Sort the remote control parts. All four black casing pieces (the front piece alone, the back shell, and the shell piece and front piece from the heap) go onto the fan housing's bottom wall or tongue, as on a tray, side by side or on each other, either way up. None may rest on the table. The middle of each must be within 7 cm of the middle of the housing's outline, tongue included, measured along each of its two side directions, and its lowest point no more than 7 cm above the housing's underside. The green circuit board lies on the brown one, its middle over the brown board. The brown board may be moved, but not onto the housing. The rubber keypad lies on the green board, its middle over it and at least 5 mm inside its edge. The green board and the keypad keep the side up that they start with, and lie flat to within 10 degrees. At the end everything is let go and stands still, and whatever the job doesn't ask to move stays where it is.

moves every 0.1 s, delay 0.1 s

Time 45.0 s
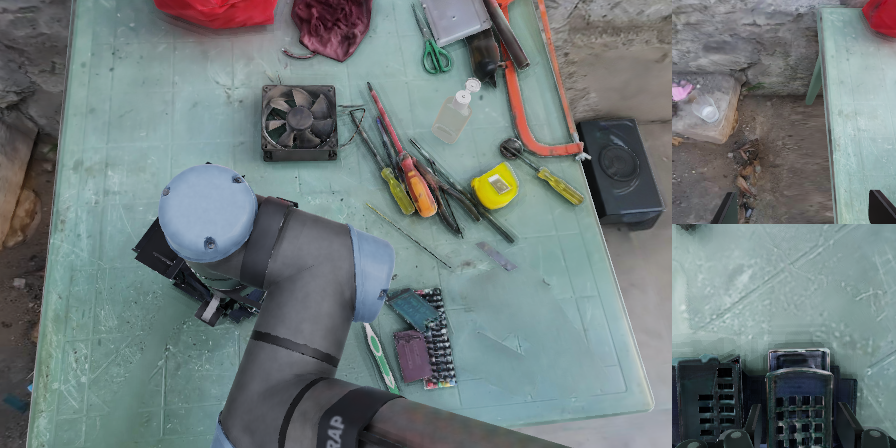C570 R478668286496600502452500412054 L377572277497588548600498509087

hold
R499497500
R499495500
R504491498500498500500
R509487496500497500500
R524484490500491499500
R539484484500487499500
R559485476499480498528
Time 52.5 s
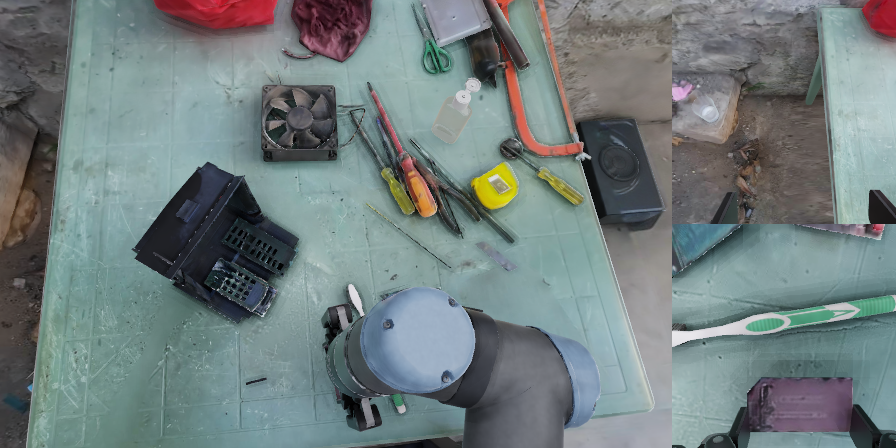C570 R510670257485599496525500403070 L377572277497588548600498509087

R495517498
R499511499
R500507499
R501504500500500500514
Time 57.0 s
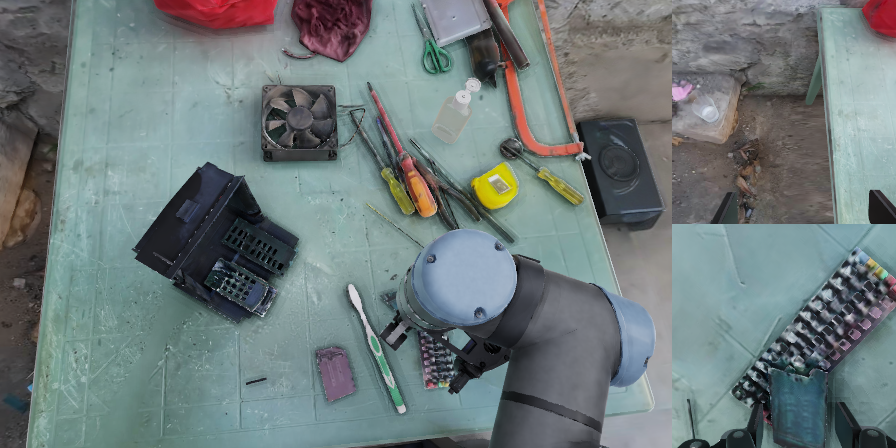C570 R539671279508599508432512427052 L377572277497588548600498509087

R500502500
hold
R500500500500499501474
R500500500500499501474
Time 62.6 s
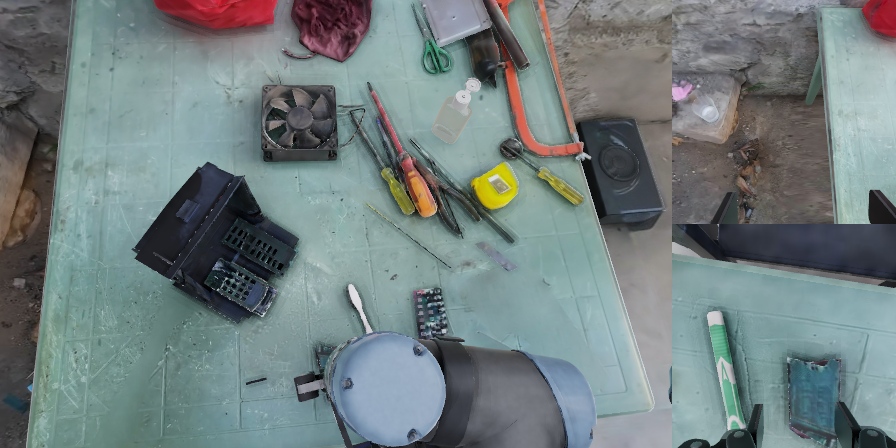C570 R516667258498600507403500476052 L377572277497588548600498509087

R579485531494512499507
R583494532494512499507
R571503527495510499500
R559509522496508499500
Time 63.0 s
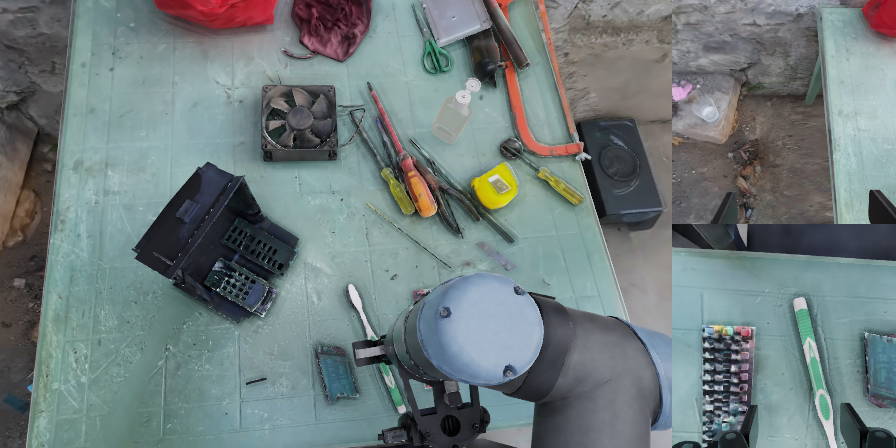C570 R534662265500600503401500485059 L377572277497588548600498509087

R540513515497506499500
R525514509498504500500
R514511505
R507508502
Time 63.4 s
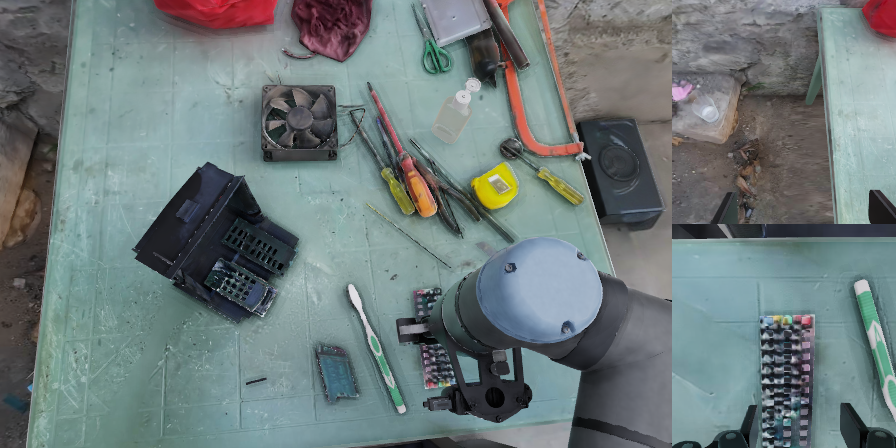C570 R545664269500600500400500491059 L377572277497588548600498509087

R504505501
R502503500
hold
hold
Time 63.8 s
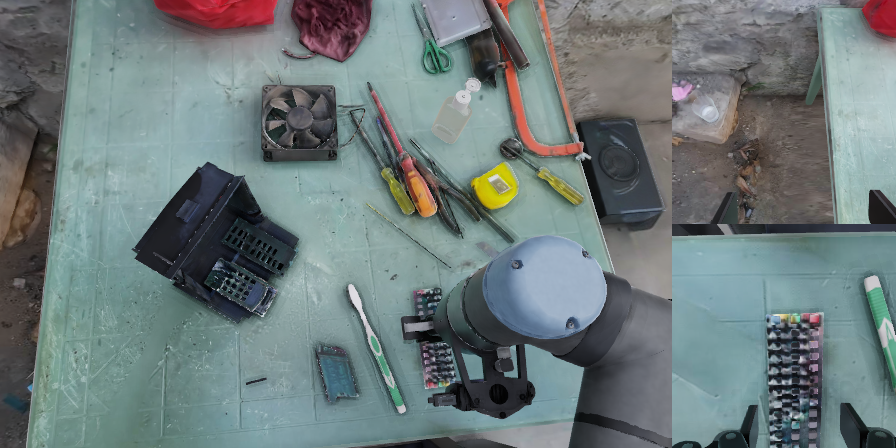C570 R546666269500600500400500492059 L377572277497588548600498509087

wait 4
R500502500
R500504500
R500510500
R500516500
R500519500
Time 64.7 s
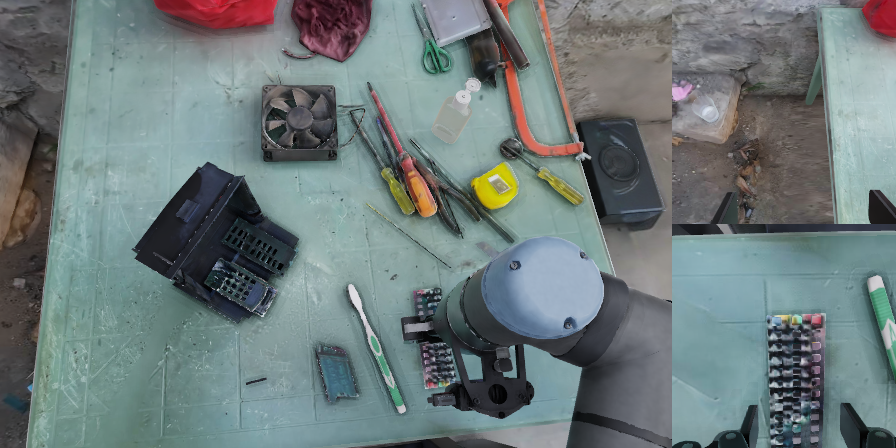C570 R546667269500600500400500492059 L377572277497588548600498509087

R500521500
R500517500
R500513500
R500508500
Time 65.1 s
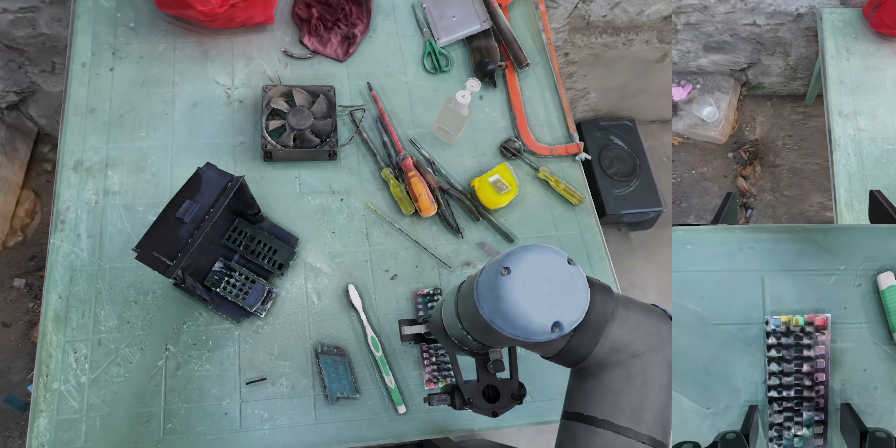C570 R546672269500600500400500492059 L377572277497588548600498509087

R500505501
R500503501
hold
R500501500500500500474
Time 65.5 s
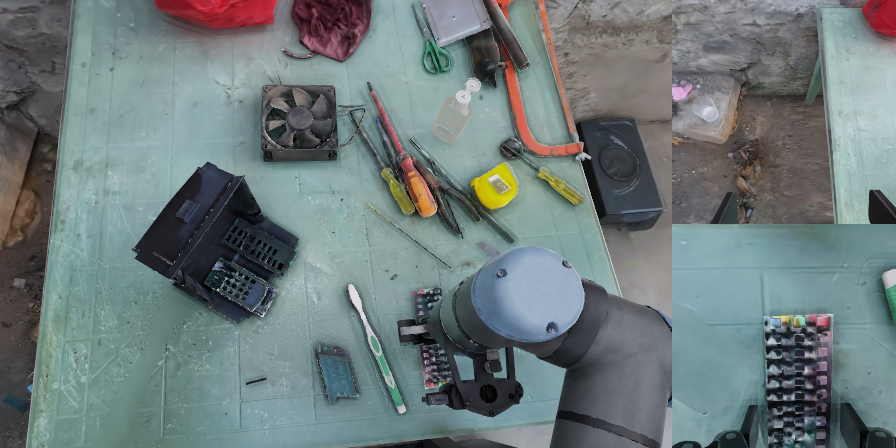C570 R546673269500600500400500492059 L377572277497588548600498509087

R500500500500499500474
R500500500500499500474
hold
R500500500500500500483
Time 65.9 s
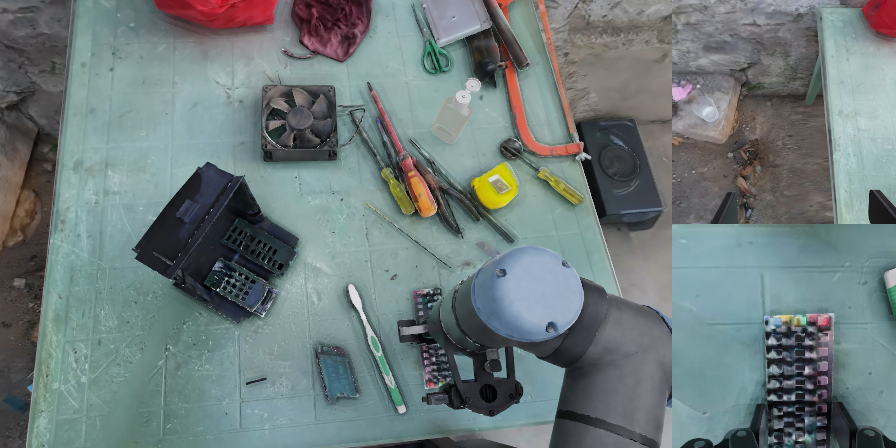C570 R546674269500600500400500491047 L377572277497588548600498509087

R500500500500500500488
R500500500500500500488
R500498500500500500460
R500495500500500500460
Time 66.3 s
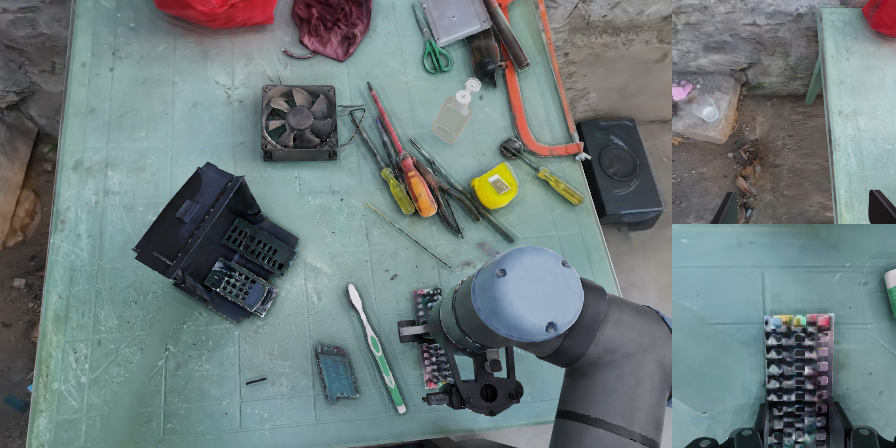C570 R546674269500600500400500491045 L377572277497588548600498509087

R498488499500500500460
R496480499
R492472498500499500490
R489466496
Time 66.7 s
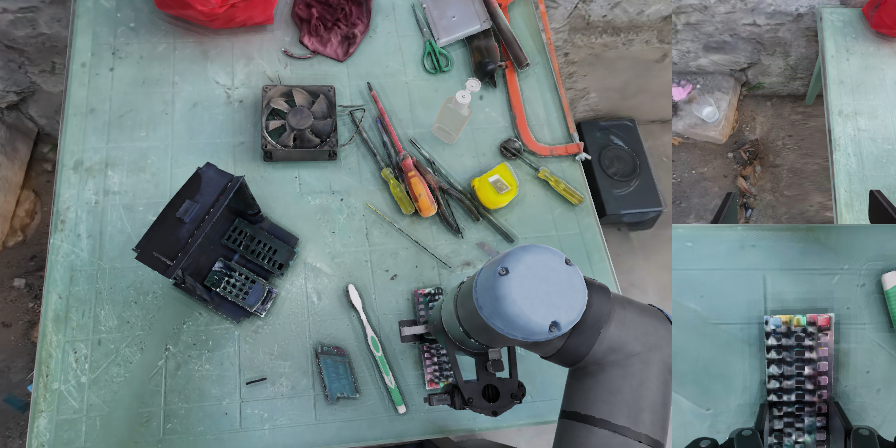C570 R546671269500600500400500491045 L377572277497588548600498509087

R489468496500498500490
R489471496
R492479497
R494486498
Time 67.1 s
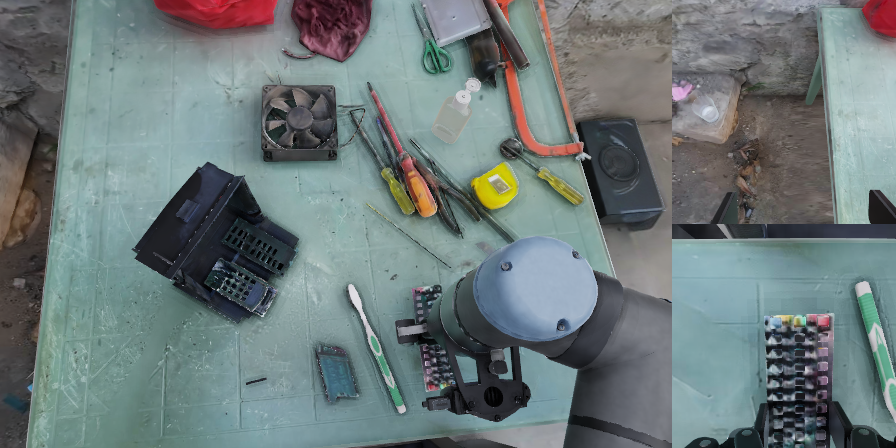C570 R544664268500600500401500490045 L377572277497588548600498509087

R496492499
R498496500
R498497500
hold
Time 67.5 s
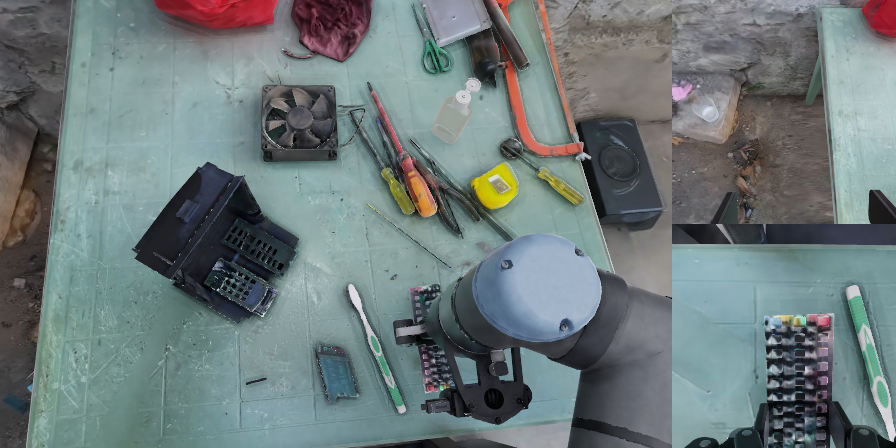C570 R543662268500600500401500489045 L377572277497588548600498509087

hold
hold
hold
hold
